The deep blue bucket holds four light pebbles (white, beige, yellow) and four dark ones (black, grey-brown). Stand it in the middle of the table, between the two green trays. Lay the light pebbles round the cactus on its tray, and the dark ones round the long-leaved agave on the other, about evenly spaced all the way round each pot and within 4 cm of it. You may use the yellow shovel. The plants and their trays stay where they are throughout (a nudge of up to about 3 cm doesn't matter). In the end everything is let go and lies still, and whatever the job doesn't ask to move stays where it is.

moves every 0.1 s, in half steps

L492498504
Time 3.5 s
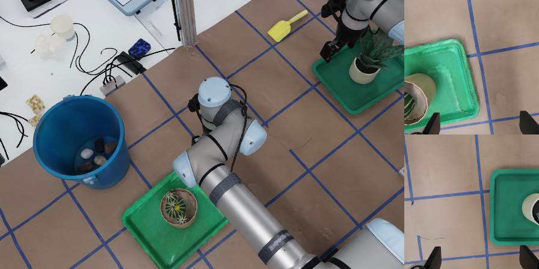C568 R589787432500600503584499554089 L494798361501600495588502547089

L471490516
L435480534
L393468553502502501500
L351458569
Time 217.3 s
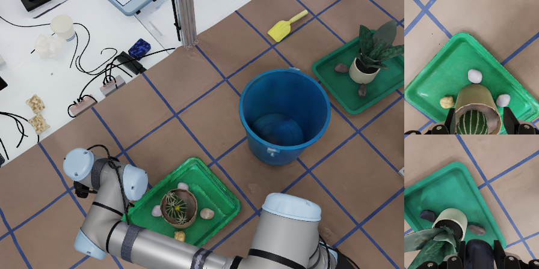C568 R665800439479598506508508401036 L430810325521598499506500600058

R537530488498512506490
R536534489498512506490
R533536490498512506490
R530540490498512506490
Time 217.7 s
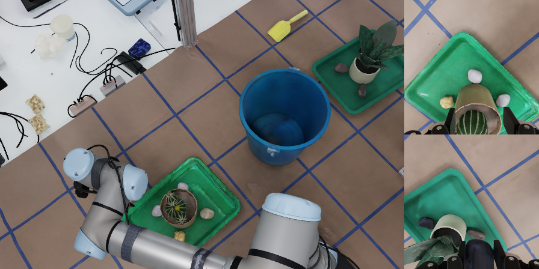C568 R669803438477597506503507400036 L430810325521598499506500600058

R528542493498512506490
R524544495498512506490
R521546498496512505490
R517546500496512505490
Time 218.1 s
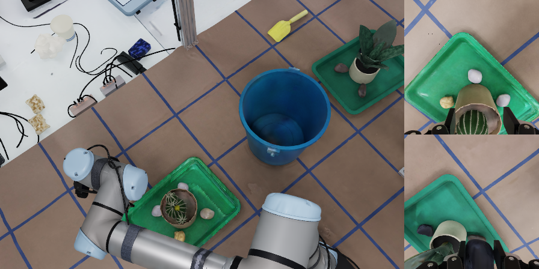C568 R673808437475597506498506400036 L430810325521598499506500600058

R513548502496512505490
R511550506496512505490
R508550506498512506490
R504550508498512506490
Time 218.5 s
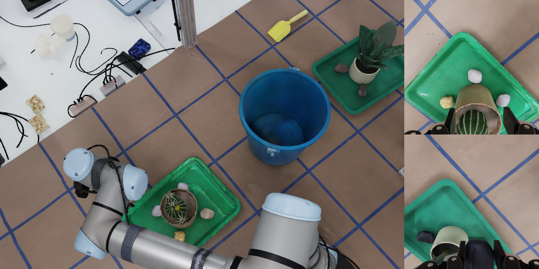C568 R674813438474596507493505400036 L430810325521598499506500600058

R502550511497512508490
R499550512495512506490
R496550512496510505490
R495550514496510505490
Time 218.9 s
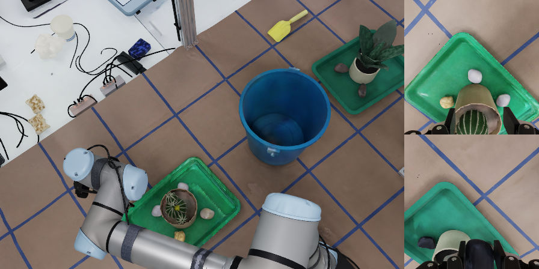C568 R674819439472596507488504401036 L430810325521598499506500600058

R492550514496510505490
R491548516496508505490
R488548516496508505490
R488548516498508503490
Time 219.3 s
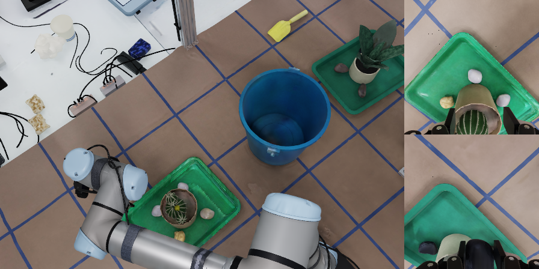C568 R673824441470595507484502401036 L430810325521598499506500600058

R487548518498506503490
R485548516498506503490
R485546516498506503490
R485546516498506503490
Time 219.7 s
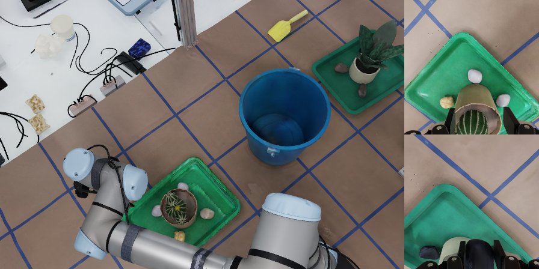C568 R672830443469595507481501402036 L430810325521598499506500600058

R485546516498504503490
R484546518
R484546518499504502490
R482546517
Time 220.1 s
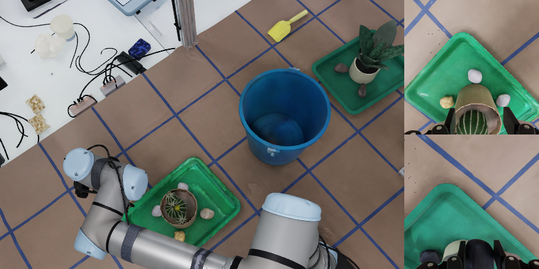C568 R670835446468595507480501402036 L430810325521598499506500600058

R482546517
R482546517
R482546517
R482544517
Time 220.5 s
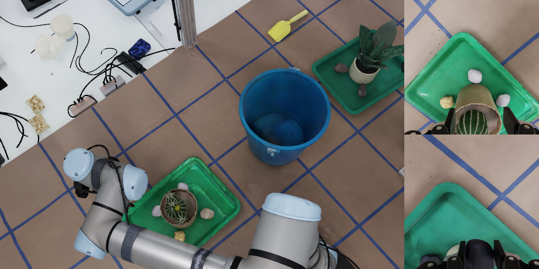C568 R668840448468595507479501402036 L430810325521598499506500600058

R482544517
R481544516
R481544516
R483536512
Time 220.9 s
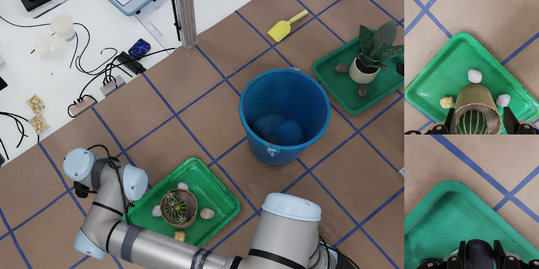C568 R666845450468595508479501402036 L430810325521598499506500600058

R484534511
R487530510
R488530509
R488528509
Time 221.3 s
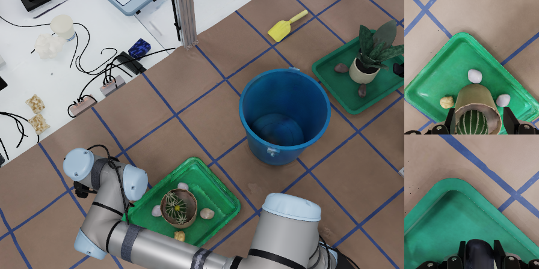C568 R665848452468595508479501402036 L430810325521598499506500600058

R487528508
R488526506
R488524506
R492518504
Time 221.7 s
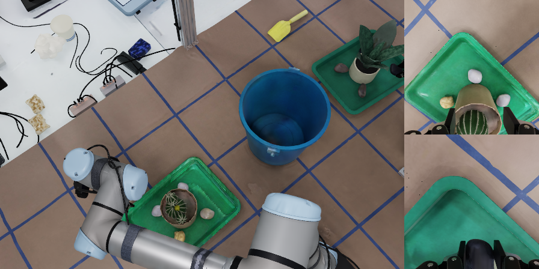C568 R664851453468595508479501402036 L430810325521598499506500600058

R492518504
R493516502
R493516502
R493516502
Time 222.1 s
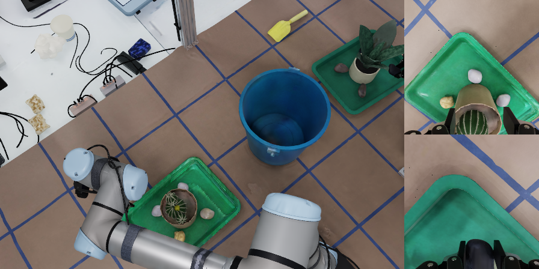C568 R663852454468595508479501402036 L430810325521598499506500600058

R493516502
R494516501
R494514501
R496512499
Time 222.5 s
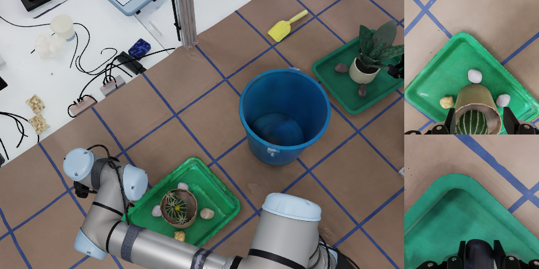C568 R662854454468595508479501402036 L430810325521598499506500600058

R496510499
R496510499
R496510499
R494512498
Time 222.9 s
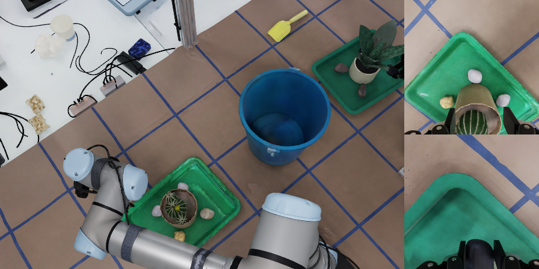C568 R662855455468595508479501402036 L430810325521598499506500600058

R494512498
R494512498
R496512499
R496510499
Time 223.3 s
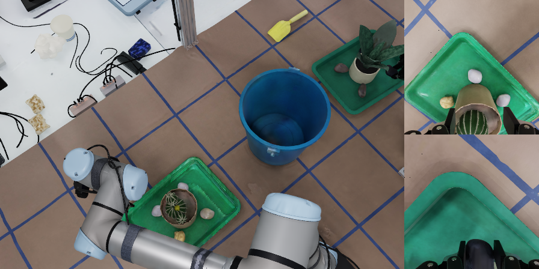C568 R662856455468595508479501402036 L430810325521598499506500600058

R496510499
R496510499
R497510498
R497508498
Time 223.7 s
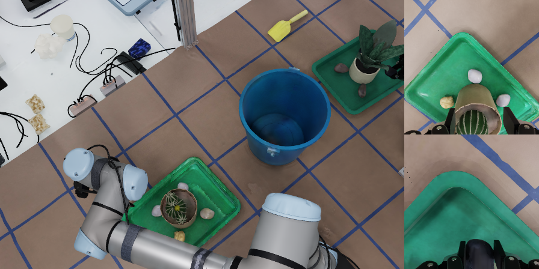C568 R661857455468595508479501402036 L430810325521598499506500600058

R498506496
R498506496
R498504496
R500504497
hold
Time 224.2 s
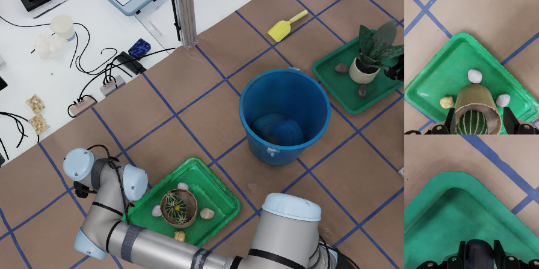C568 R661857455468595507479500402036 L430810325521598499506500600058

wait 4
R499502502
R496506502
R495512504
R493514502
R493518502
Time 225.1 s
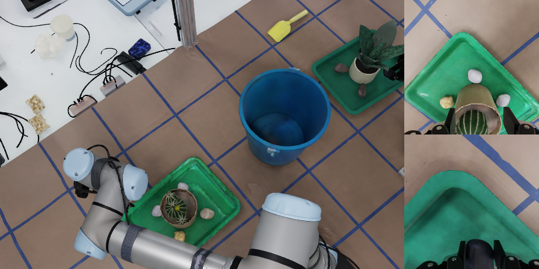C568 R660859455468595507479500402036 L430810325521598499506500600058

R493518502
R494518501
R496518502
R497516500
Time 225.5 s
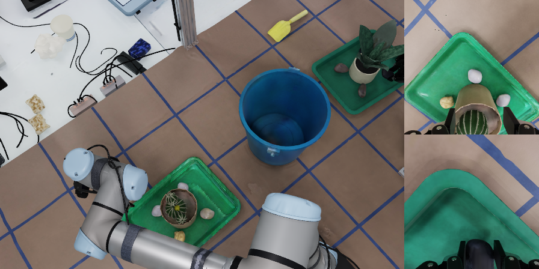C568 R660861455468595507479500402036 L430810325521598499506500600058

R497514500
R497510500
R497508500
R497506500
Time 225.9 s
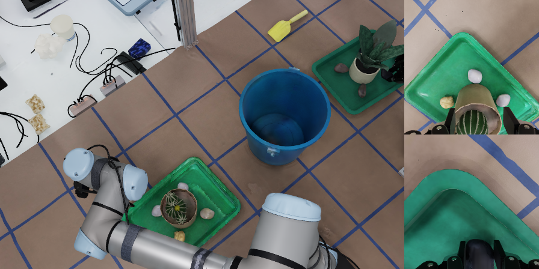C568 R660862455468595507479500402036 L430810325521598499506500600058

R500504500
R500502500499500502520
R500502500499500502520
R500502500499500502520
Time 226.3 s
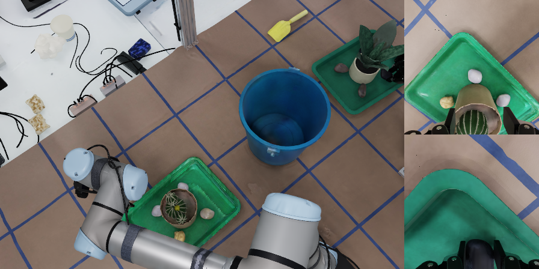C568 R659862455468594507479500402036 L430810325521598499506500600058

R500502500499500502520
R500500500500500500519
hold
hold
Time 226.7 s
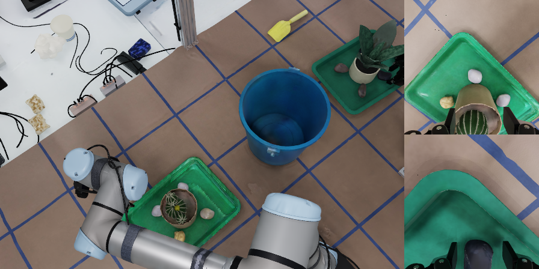C568 R659863455468594507479500402056 L430810325521598499506500600058

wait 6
R503494500
R504486498
R511468496
R516452495
R528424493
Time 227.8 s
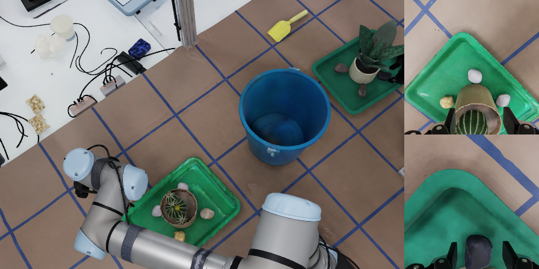C568 R660859455468594507479500402056 L430810325521598499506500600058

R533402492
R539378492
R541360488
R541346488
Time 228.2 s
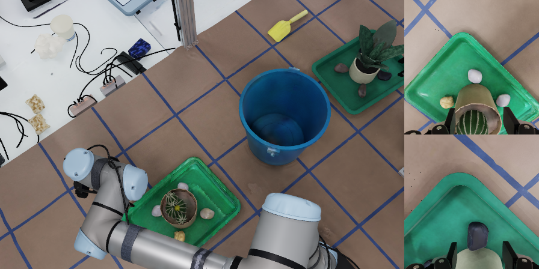C568 R665845454468594507479500402056 L430810325521598499506500600058

R541338488
R538342489
R536348489
R528366489
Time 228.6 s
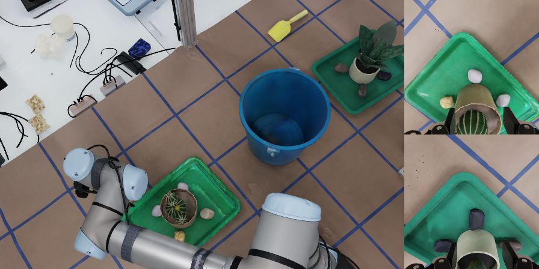C568 R669829453468594507479500402056 L430810325521598499506500600058

R524382491
R518410493
R514432495
R508456496
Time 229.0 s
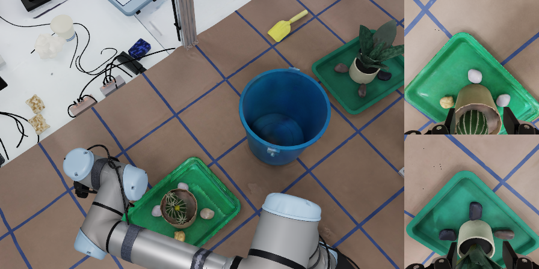C568 R671814453468594507479500402056 L430810325521598499506500600058

R504474498
R504488498
R503494500
hold
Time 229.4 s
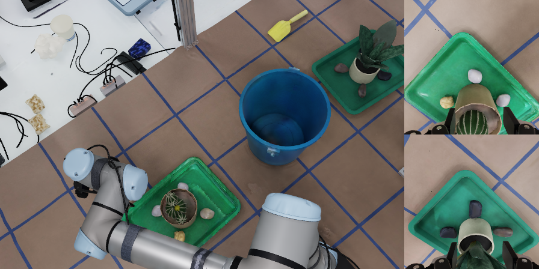C568 R672812452468594507479500402056 L430810325521598499506500600058

hold
hold
hold
hold
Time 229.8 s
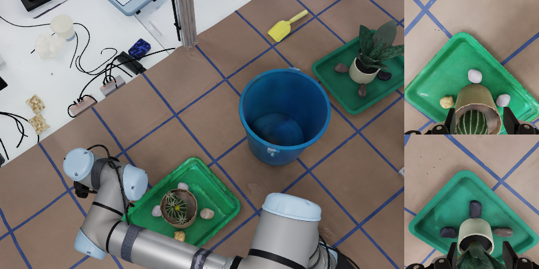C568 R672812452468594507479500402056 L430810325521598499506500600058

hold
hold
hold
hold
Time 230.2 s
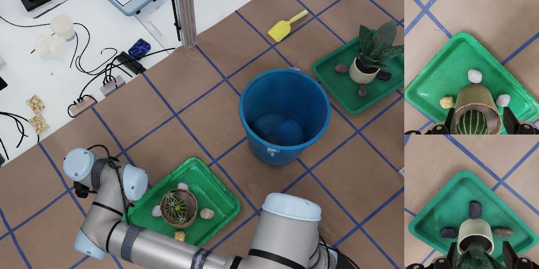C568 R672812452468594507479500402056 L430810325521598499506500600058

hold
hold
hold
hold
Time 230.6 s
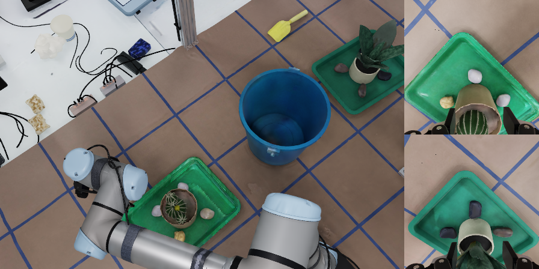C568 R672812452468594507479500402056 L430810325521598499506500600058

hold
hold
hold
hold
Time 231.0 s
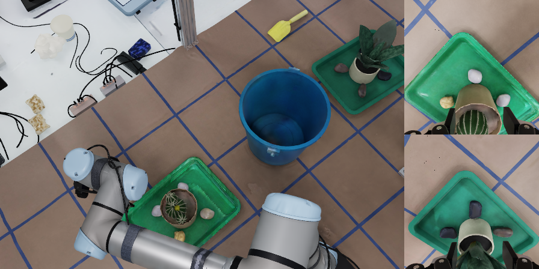C568 R672812452468594507479500402056 L430810325521598499506500600058

done
